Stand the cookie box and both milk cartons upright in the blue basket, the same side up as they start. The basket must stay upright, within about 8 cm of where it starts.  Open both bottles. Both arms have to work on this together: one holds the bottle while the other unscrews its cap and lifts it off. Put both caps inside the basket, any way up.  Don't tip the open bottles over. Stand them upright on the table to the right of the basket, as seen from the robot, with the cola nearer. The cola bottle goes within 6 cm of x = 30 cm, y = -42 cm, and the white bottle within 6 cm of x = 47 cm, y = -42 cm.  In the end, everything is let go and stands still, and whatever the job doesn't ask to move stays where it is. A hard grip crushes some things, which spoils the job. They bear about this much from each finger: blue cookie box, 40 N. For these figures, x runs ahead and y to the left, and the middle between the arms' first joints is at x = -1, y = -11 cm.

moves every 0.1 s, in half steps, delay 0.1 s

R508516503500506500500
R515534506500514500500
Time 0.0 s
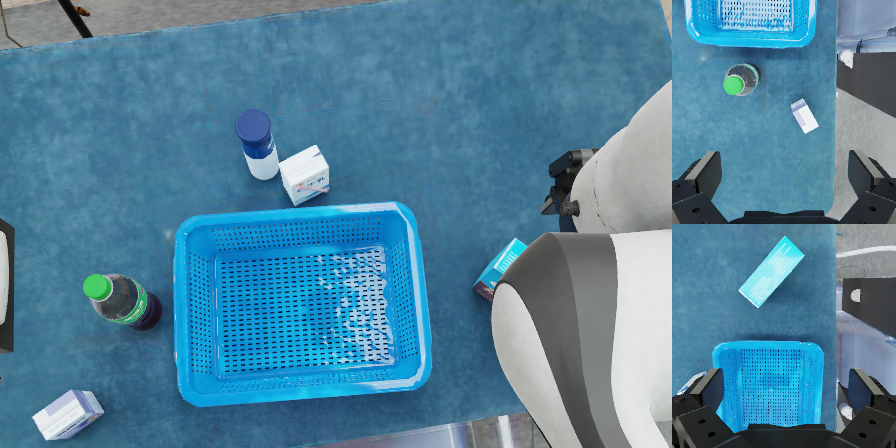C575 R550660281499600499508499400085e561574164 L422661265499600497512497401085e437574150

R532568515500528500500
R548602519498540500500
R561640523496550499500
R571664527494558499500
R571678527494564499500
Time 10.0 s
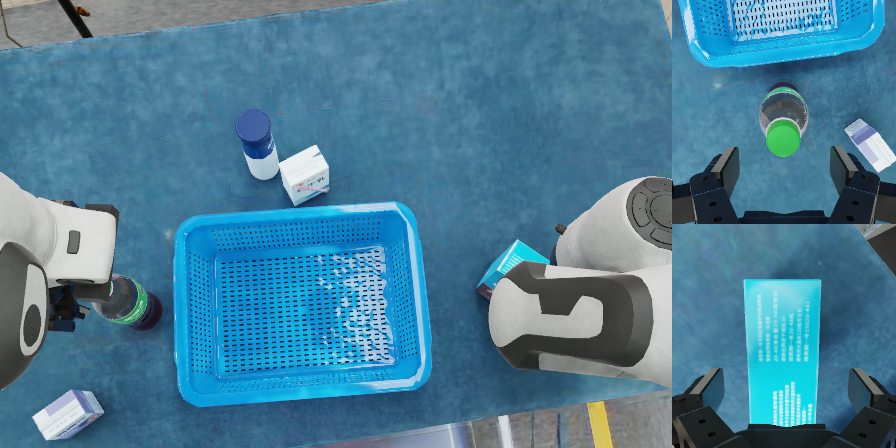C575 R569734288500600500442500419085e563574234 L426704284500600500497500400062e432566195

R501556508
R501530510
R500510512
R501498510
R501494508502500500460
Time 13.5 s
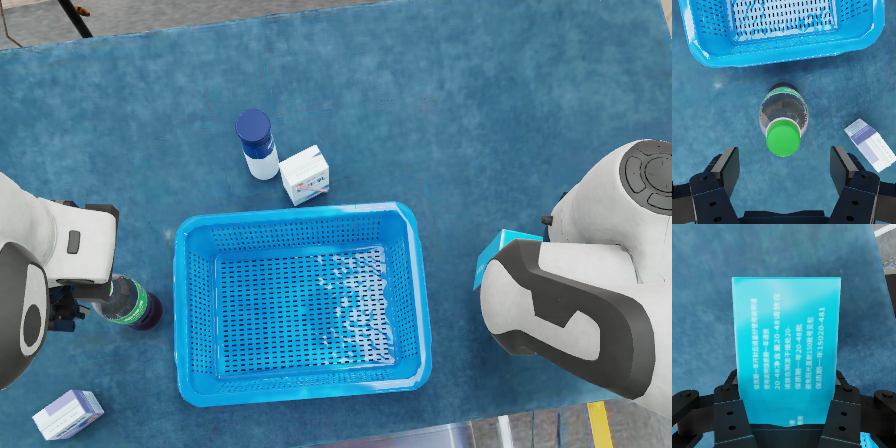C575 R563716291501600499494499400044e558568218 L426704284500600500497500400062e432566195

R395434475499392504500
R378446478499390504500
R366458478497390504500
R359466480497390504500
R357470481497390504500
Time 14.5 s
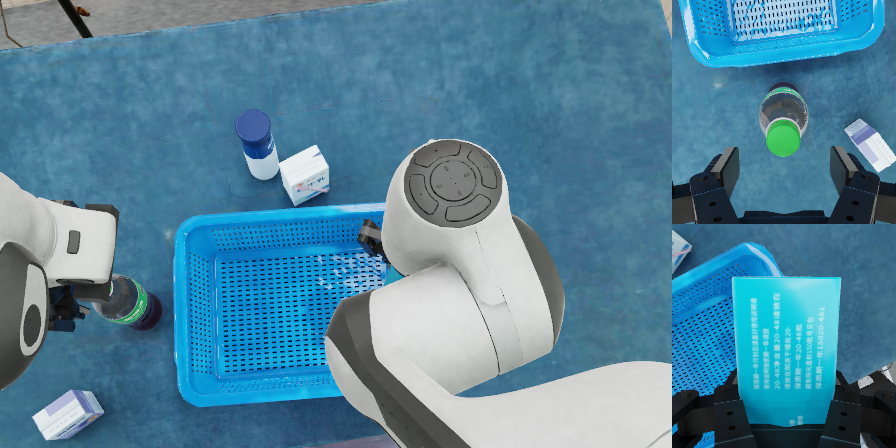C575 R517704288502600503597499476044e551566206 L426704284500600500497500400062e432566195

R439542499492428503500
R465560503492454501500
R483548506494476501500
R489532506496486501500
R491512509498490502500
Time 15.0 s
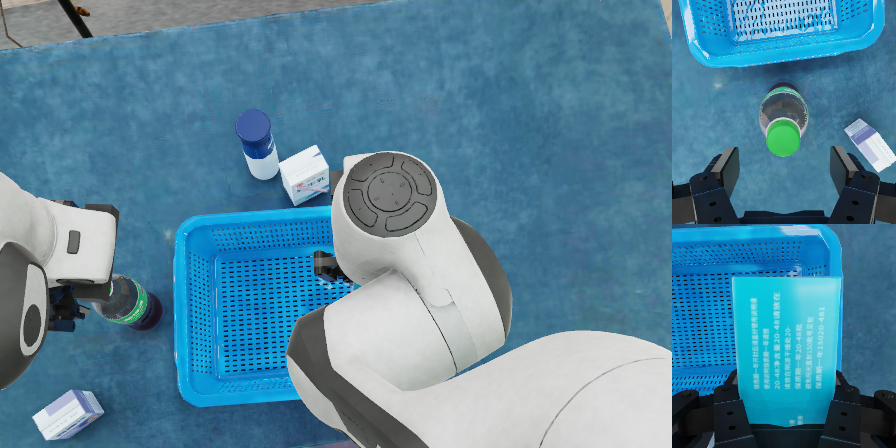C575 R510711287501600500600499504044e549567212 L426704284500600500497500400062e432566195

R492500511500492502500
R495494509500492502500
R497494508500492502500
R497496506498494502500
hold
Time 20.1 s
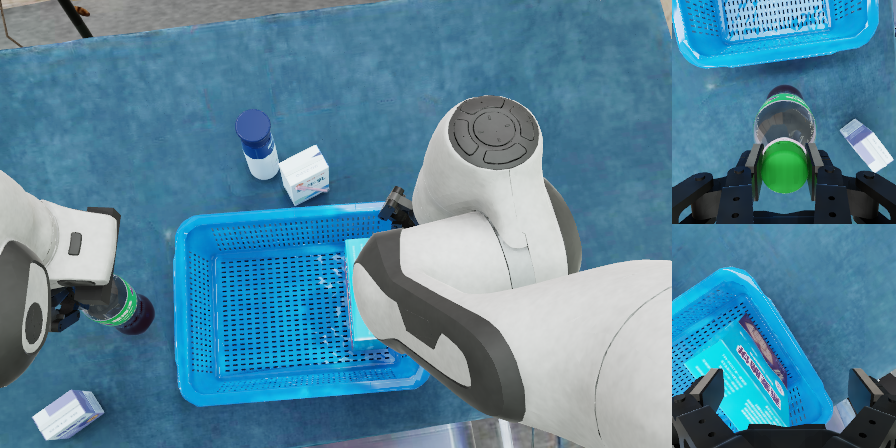C575 R536711297499600495583499444085e553568218 L426699283500600498493498400028e432567192

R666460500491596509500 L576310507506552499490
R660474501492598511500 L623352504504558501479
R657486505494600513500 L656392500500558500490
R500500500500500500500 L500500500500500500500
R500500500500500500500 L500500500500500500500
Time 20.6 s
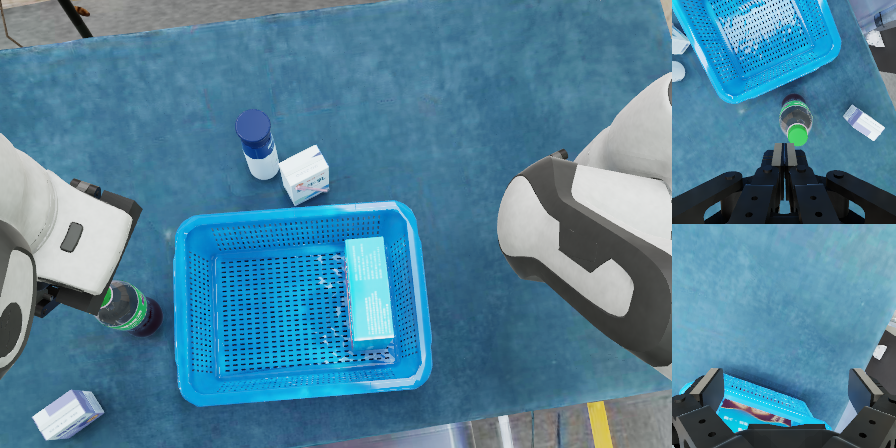C575 R566707299493600495543499410085e559567215 L441671283499600502466502406001e433567169

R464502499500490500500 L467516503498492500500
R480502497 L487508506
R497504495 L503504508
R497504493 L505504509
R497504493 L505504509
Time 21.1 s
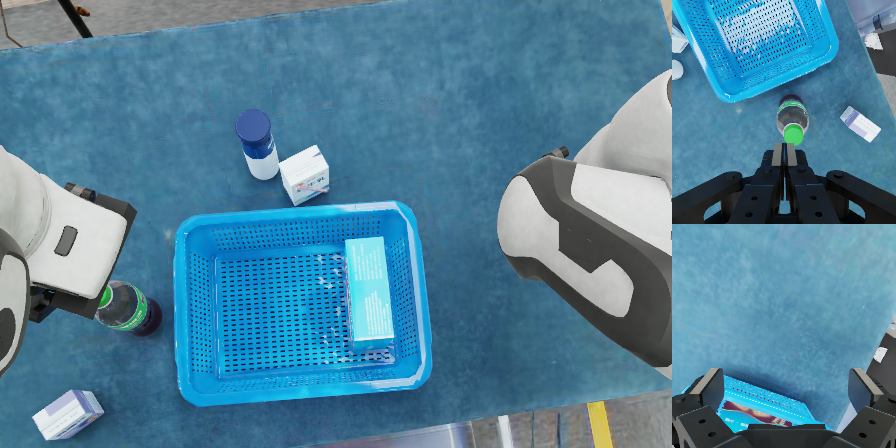C575 R564707299494600495545499411085e559567215 L438672282500600502469501405001e434568168

R521506495497512504500 L495518509500500500499
R545508496497522504500 L484530512500494500499
R593522499497544508500 L464558513500486500540
R631536503496560512500 L445582514498476500540
R655560504496574514500 L435618515496464501540
R667580508496580514500 L433644515494456501540
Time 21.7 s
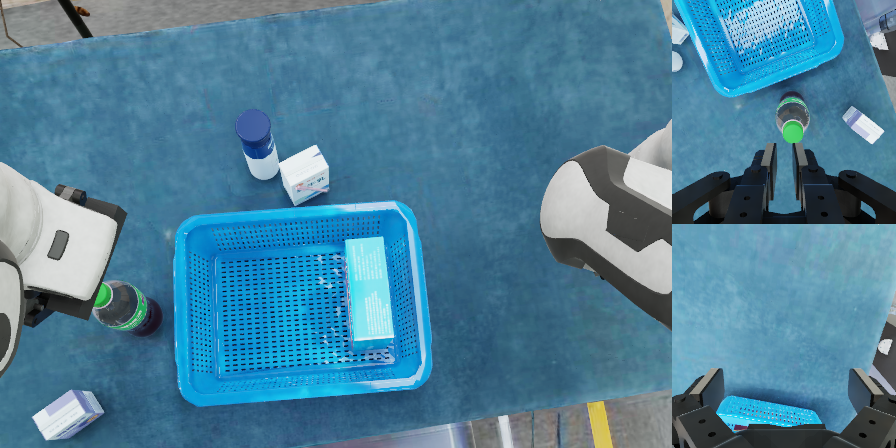C575 R580710298489599497519499402085e563569219 L433679282500600503477503403025e433567173

R658604509498582512500 L451650515494462501537
R650622508498582512500 L470648514494472501526
R613626498503564533500 L484620512494482501514
R583622488509548552500 L492594513496490501500
R524598473521524576500 L494558513498494502500
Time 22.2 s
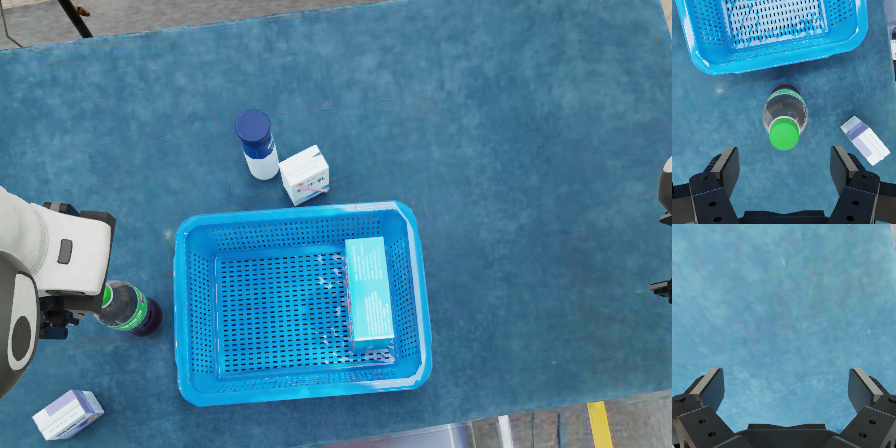C575 R604727295478597505472498404085e573576234 L427700282501600501492501400062e433566187

R479574465531508593500 L494532511
R420544456542498603500 L494516511
R384524451546496604500 L494508511
R362514450546494598500 L494508511
R354512450545494593500 L495508509
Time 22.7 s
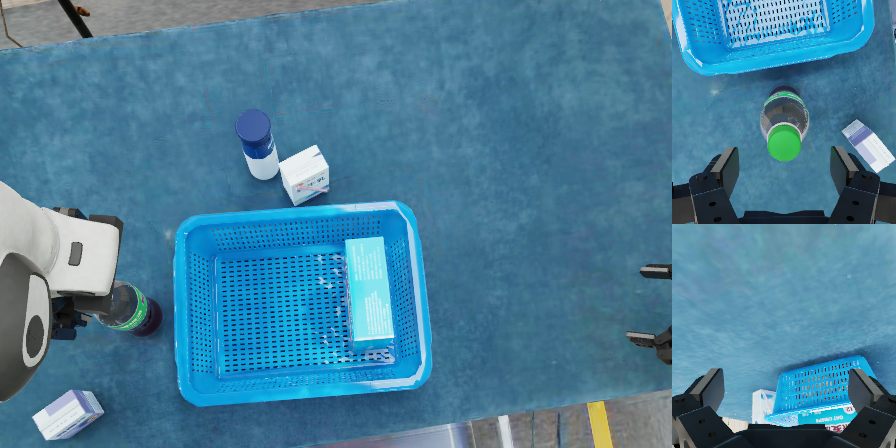C575 R595739281428566520467493406085e597590241 L427704282501600500493500400062e433566193

R382510467538496574500 L495508509
R412510483532500557500 L495510507
R453506505523500534500 L495510507
R481496519518500517500 L497508506
R500488526513500506500 L497504506
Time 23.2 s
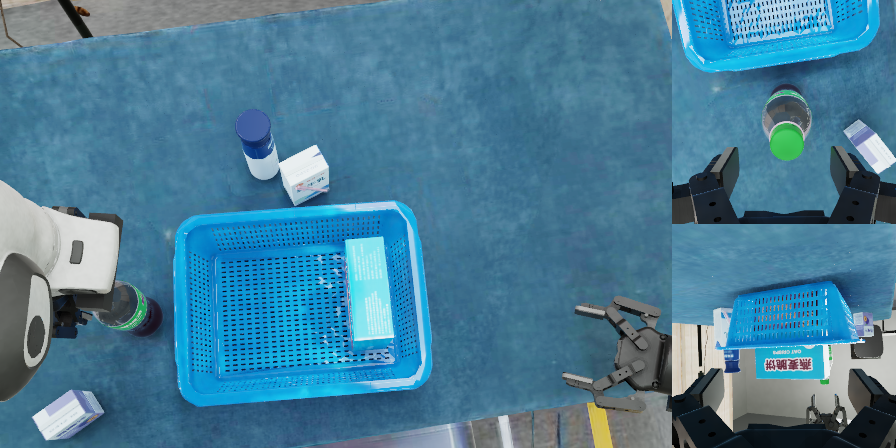C575 R575742270408528526471494404085e613606242 L427705283500600501495501400062e433566194

R506482527512500502500 L499500504
R506482525512502502500
R505482521512502502500
R504484517510502501500
R503488510506502501500
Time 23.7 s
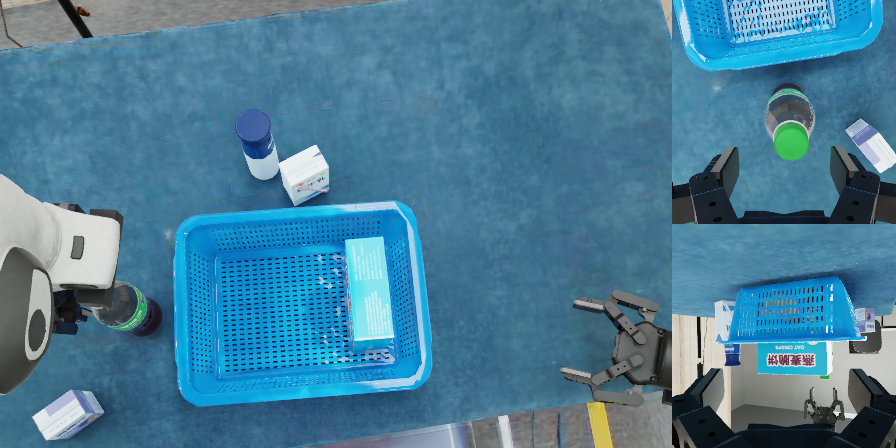C575 R575741273407525527472497404085e614608243 L427706284500600500495500400062e432566196

R503492507
R502496502
hold
hold
hold
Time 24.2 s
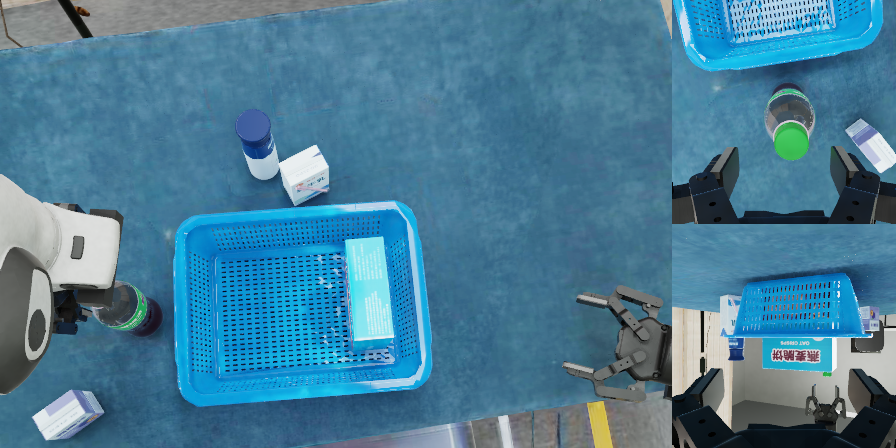C575 R575740274407524528471499404085e614607242 L427706284500600500495500400062e432566196

hold
hold
hold
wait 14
L499516494500498500500
L495530491
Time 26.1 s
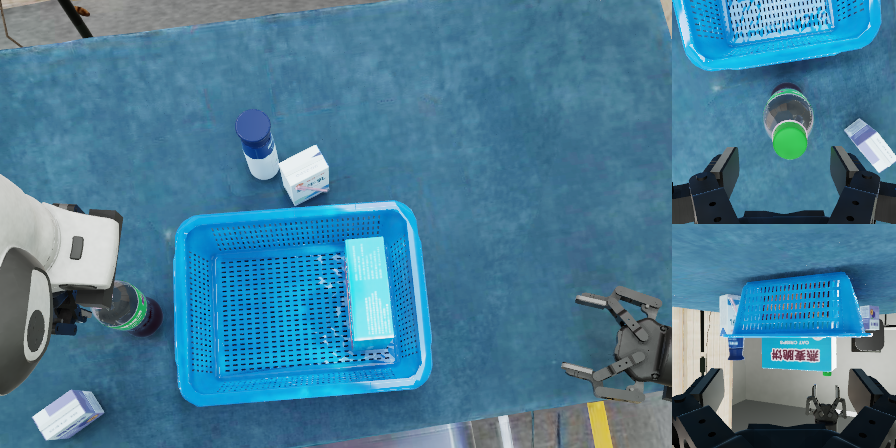C575 R575740274407524528471499404085e614607242 L427705284500600500495500400062e432566196

L495554493500496500500
L494574497
L495578503
L495576509
L494560513
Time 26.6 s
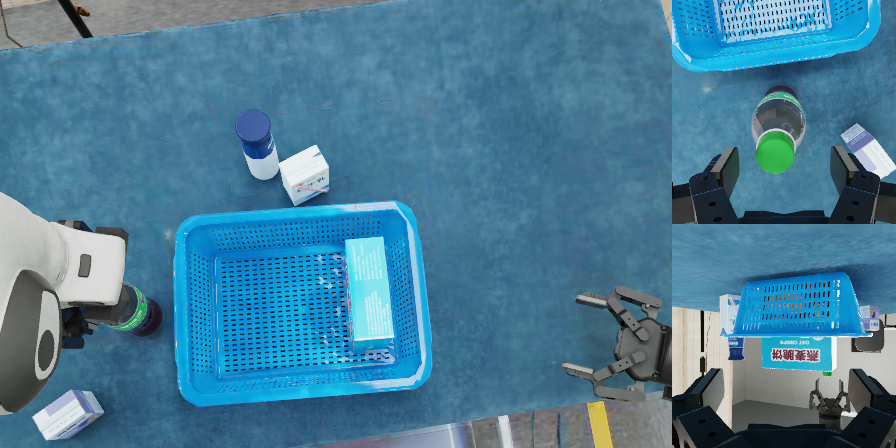C575 R575740274407524528471499404085e614607242 L427713280500600500496500400062e432567199

L494542515
L493528517
L493518519
L493514521
L493514519
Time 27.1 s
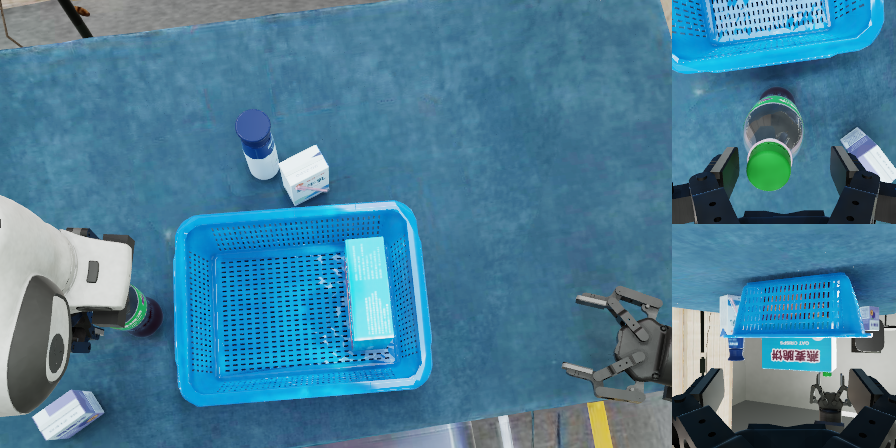C575 R575740274407524528471499404085e614607242 L427716280500600500496500400062e432568204

L493516517500498500460
L494516515500498500460
L494512511498498500460
L497508506498500500460
L498500502500500500467
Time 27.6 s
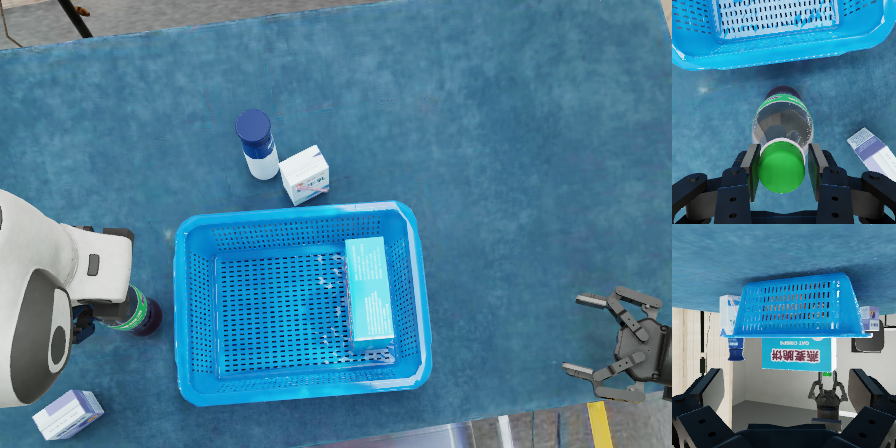C575 R575740274407525528471499404085e614607242 L426718283500600500497500400028e431569207

L499500496500500500472
L499500496500500500472
L499500496500500500472
L499500496
L499500496
L501500496
L501500496
L501500496
L501500496
L501500496
L501500496
L501500496
L501500496
L501500496
L501500496
L501482496
L501464496
L501430496
L501396496
L506346499502508500490
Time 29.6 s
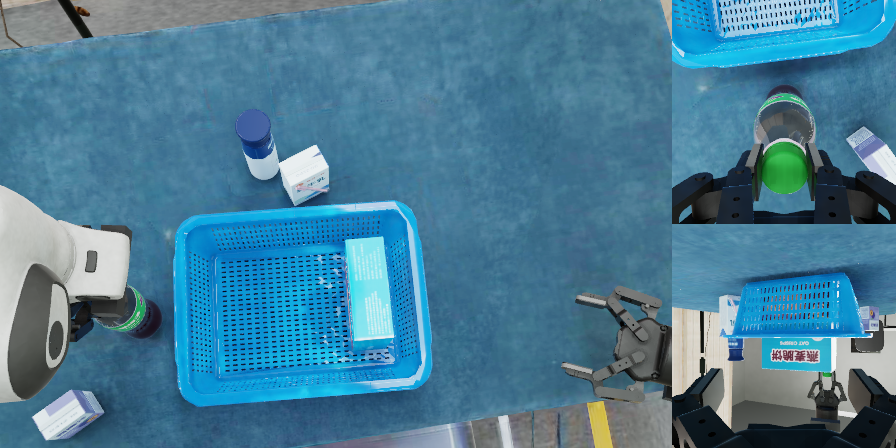C575 R575740274407525528471499404085e614607242 L426717282500600499497499400028e432568205

L510306503504516501490
L532284503506532501490
L555278498508546499490
L598302492508556497490
L633330489507560497490
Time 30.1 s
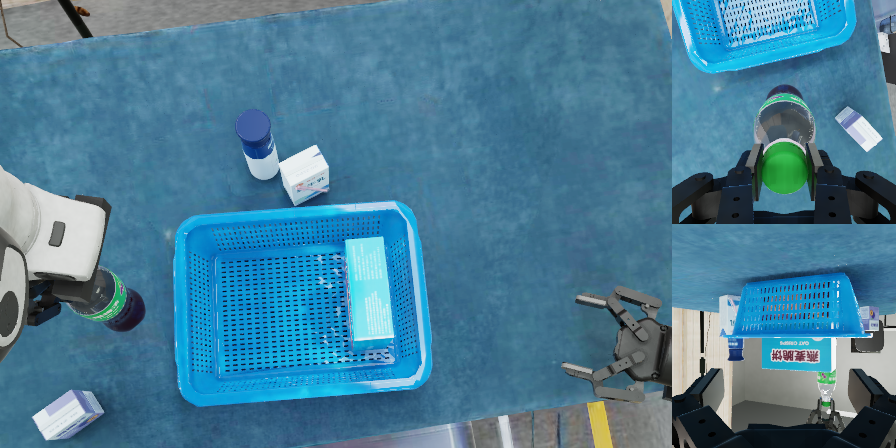C575 R575740274407525528471499404085e614607242 L429686283498600498481498402028e433566183

L668376486505560497490
L690412487501558494490
L702442487499554494490
L706460488497552492490
L706466490497550492490
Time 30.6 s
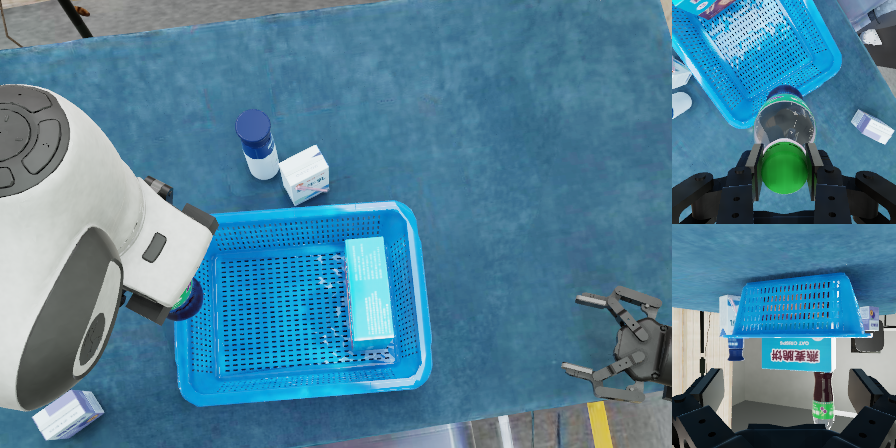C575 R575740274407525528471499404085e614607242 L459672282495600502450499414028e434567174

L705472494495548491490
L705472496493548491490
L706474498493548491490
L708474498493548491490
L711472496493548491490
